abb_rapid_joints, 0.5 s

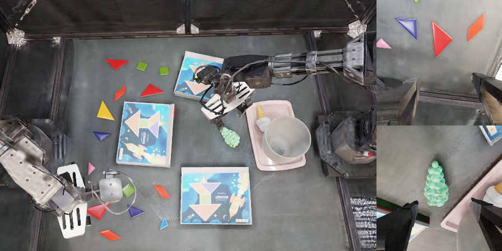R joints -14 14 13 7 70 39, 65 -108 82, -16 -11 -98, 55 -83 1, 61. L joints -40 -12 36 0 67 -53, -171 276 134, 1 2 -100, -98 -21 -1, 62. Camera -279 25 918, 37 -1 -93, -3 -100 0
T_ROB_R: MoveAbsJ [-14.0,14.2,13.2,7.0,70.0,39.0], vmax, fine, tool0;
T_ROB_R: g_MoveTo 60.8;
T_ROB_L: MoveAbsJ [-40.1,-12.5,35.9,0.2,67.2,-53.3], vmax, fine, tool0;
T_ROB_L: g_MoveTo 61.8;

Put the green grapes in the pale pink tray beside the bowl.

T_ROB_R: MoveAbsJ [-11.7,14.7,15.9,7.4,67.1,40.1], vmax, fine, tool0;
T_ROB_R: g_MoveTo 61.5;
